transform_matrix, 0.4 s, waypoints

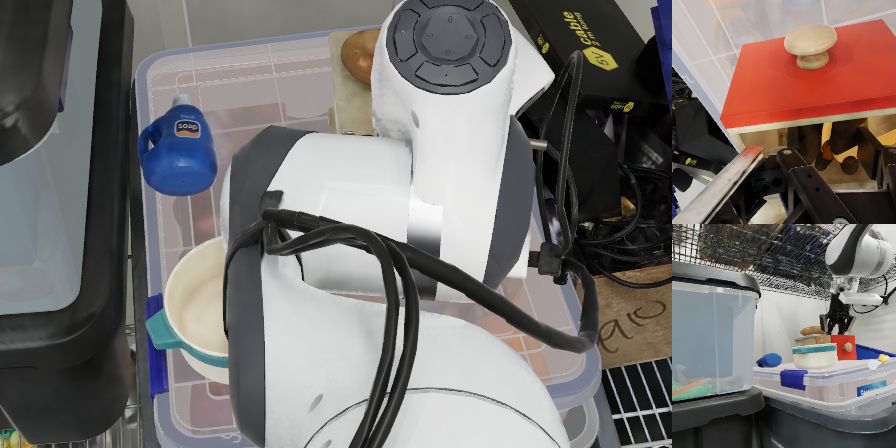R 728 -119 341, 46 -8 -89, 19 98 1, 42. Camera 147 4 1030, 62 -5 -79, -8 -100 0
matrix: -0.870 0.185 0.456 0.728 0.168 0.983 -0.080 -0.119 -0.463 0.007 -0.886 0.341; gripper: 0.042

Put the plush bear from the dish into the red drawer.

matrix: -0.865 0.202 0.459 0.731 0.177 0.979 -0.097 -0.124 -0.469 -0.003 -0.883 0.340; gripper: 0.058
